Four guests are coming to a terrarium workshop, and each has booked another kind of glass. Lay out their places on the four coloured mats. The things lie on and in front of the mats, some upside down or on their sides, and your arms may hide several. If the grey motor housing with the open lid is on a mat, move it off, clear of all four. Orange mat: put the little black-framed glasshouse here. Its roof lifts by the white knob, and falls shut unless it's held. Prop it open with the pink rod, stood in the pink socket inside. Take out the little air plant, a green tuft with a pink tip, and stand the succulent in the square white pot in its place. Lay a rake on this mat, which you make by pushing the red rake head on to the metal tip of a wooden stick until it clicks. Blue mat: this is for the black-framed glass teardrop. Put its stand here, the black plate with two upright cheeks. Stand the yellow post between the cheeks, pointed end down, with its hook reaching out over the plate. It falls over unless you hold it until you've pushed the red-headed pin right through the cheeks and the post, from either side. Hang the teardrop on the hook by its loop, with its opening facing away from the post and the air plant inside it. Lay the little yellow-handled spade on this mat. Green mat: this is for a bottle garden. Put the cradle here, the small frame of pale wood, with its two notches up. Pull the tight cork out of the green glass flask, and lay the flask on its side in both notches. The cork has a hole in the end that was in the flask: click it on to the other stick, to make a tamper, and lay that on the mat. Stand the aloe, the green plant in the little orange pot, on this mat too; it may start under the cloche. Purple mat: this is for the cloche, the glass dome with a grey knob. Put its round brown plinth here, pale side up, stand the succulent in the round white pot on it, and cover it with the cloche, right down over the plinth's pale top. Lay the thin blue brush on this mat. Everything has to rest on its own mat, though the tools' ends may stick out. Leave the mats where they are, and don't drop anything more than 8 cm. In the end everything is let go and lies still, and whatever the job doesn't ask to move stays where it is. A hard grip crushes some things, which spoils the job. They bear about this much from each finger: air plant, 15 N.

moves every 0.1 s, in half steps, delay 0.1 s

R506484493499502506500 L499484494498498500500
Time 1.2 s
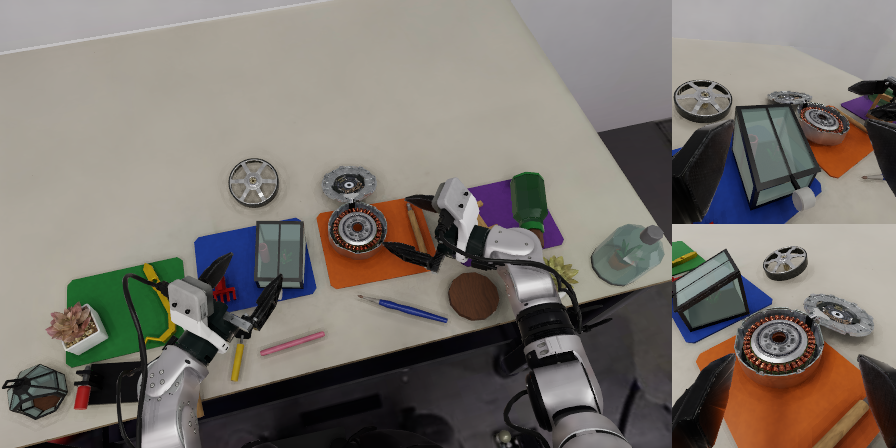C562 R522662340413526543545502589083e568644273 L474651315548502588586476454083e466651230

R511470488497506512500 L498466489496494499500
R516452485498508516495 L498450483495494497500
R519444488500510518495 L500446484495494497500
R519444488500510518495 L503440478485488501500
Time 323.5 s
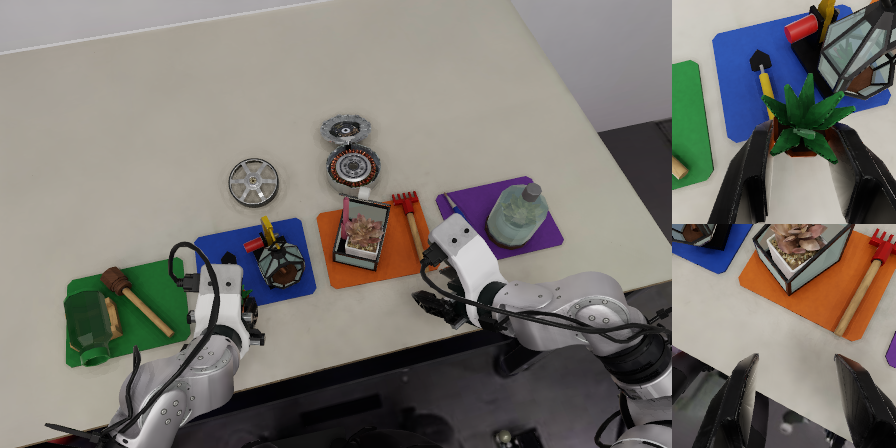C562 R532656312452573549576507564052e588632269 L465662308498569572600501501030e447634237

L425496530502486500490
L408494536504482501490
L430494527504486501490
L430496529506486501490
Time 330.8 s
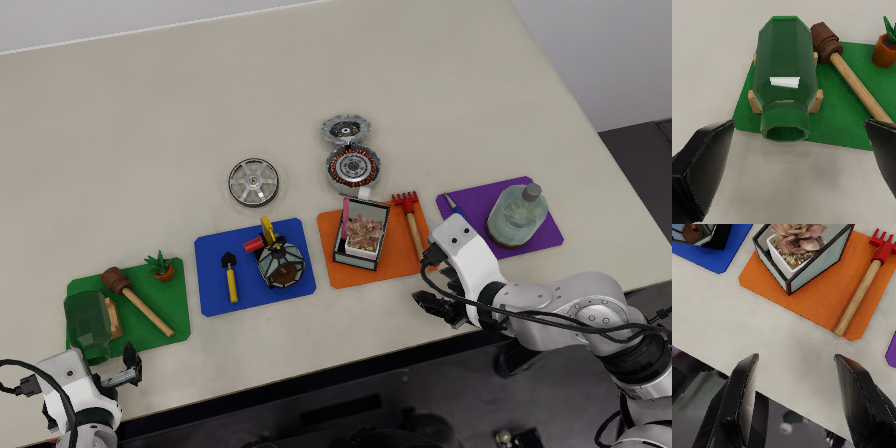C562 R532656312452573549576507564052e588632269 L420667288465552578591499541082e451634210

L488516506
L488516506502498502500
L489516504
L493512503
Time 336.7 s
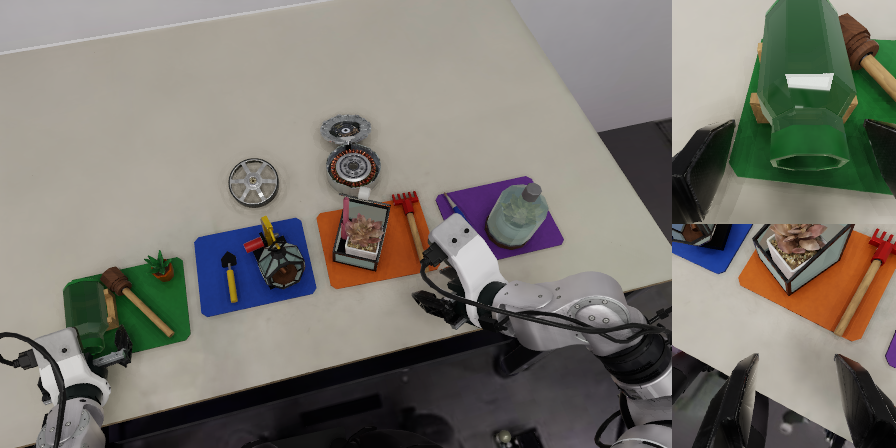C562 R532656312452573549576507564052e588632269 L414674295469551580593500536082e449636220

L518450467
L519440461502502500500
L521434462
L521430462
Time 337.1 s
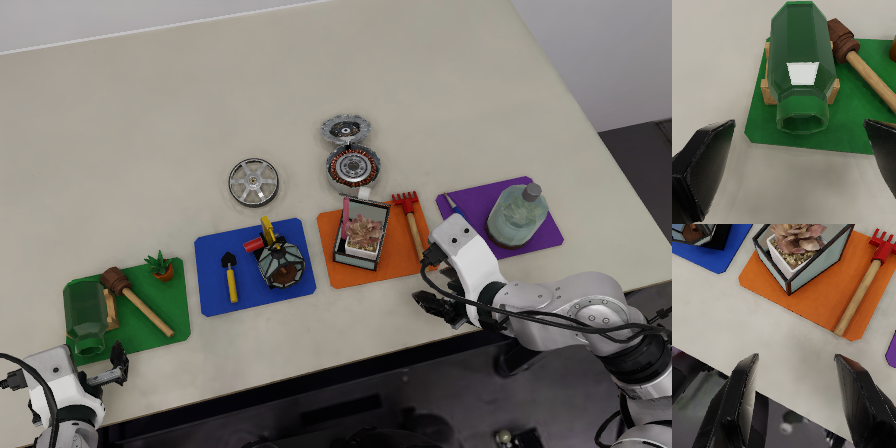C562 R532656312452573549576507564052e588632269 L417665286469552580594501535082e449631210

L513450478
L505470495
L498488502
L496498499
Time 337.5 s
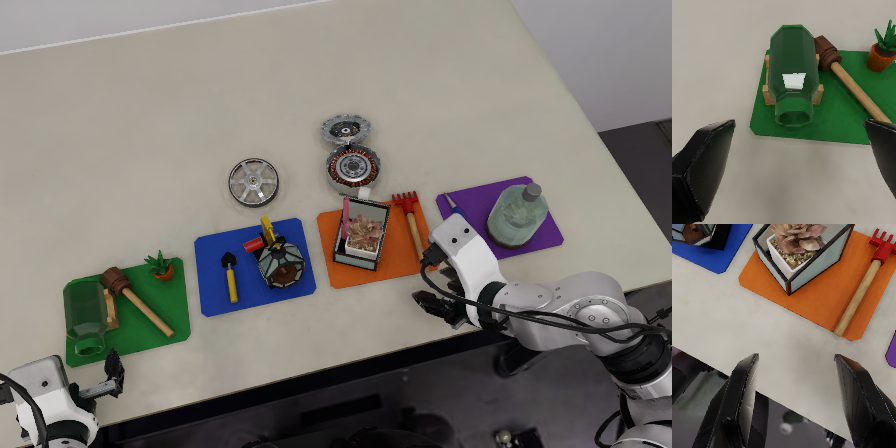C562 R532656312452573549576507564052e588632269 L418660285470550581594500535082e449628206

L497498497
L497500497
hold
hold
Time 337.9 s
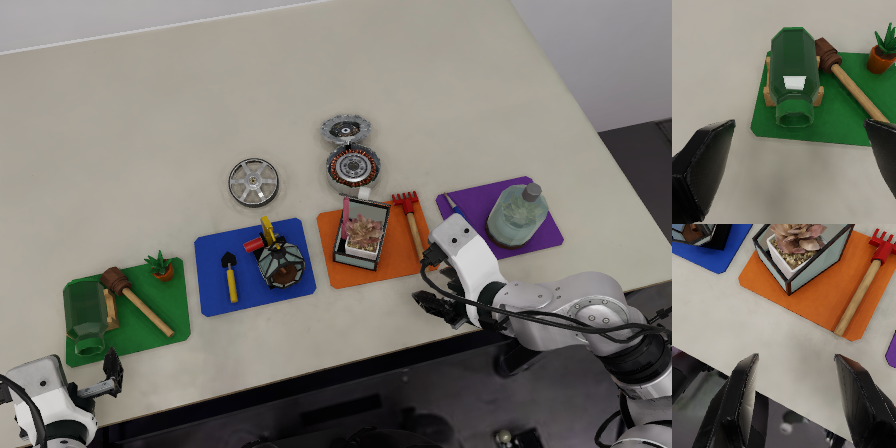C562 R532656312452573549576507564052e588632269 L418660285470550581594500535082e449628206

hold
hold
hold
hold
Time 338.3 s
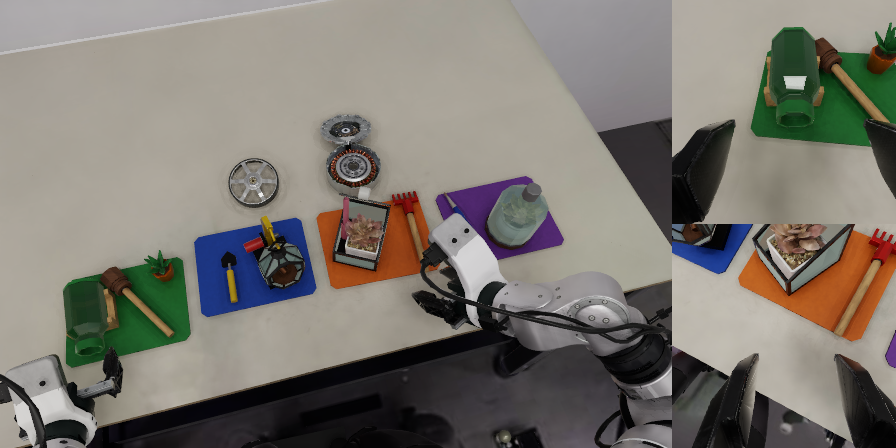C562 R532656312452573549576507564052e588632269 L418660285470550581594500535082e449628206

hold
hold
hold
hold
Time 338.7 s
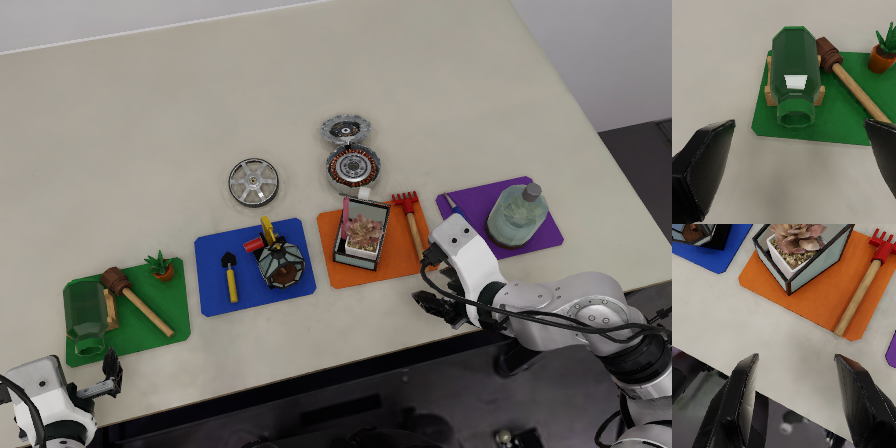C562 R532656312452573549576507564052e588632269 L418660285470551581594500535082e449628206

hold
hold
hold
hold
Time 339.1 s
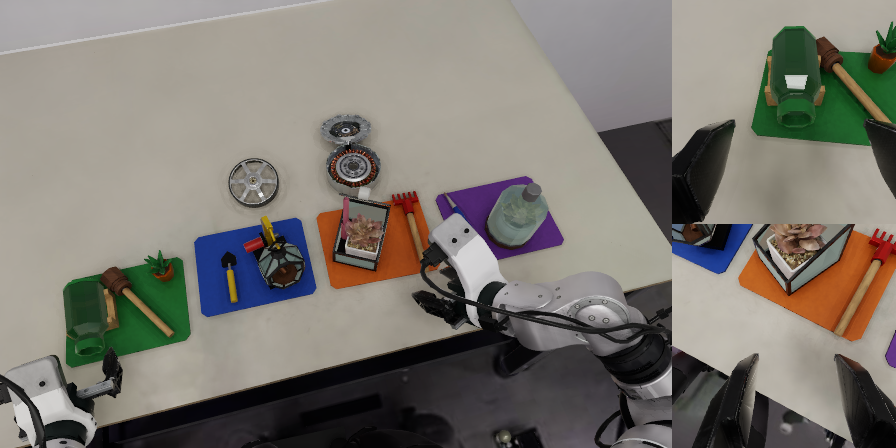C562 R532656312452573549576507564052e588632269 L418660285470551581594500535082e449628206

done
